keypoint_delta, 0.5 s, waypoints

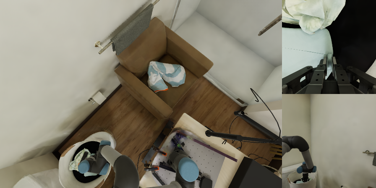R -390 1250 -286, 0 100 0, 36 0 93, 9. Camera 1102, 0 98 22, 100 0 0

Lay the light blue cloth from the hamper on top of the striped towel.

R500492499502500509496500491
